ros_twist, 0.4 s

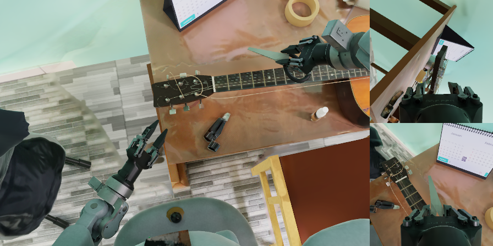R 453 -358 203, 36 43 -83, 76 -65 0, 29. L 364 -19 78, 70 -71 -5, 41 34 85, 50. Camera 133 -38 1245, 19 -4 -98, -21 -98 0

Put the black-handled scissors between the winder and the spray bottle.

right_twist: {linear: {x: -0.109, y: 0.022, z: 0.002}, angular: {x: 0.00, y: -0.01, z: 0.31}}
right_gripper: {position: 0.000}
left_twist: {linear: {x: 0.000, y: 0.000, z: 0.000}, angular: {x: 0.00, y: 0.00, z: 0.00}}
left_gripper: {position: 0.051}
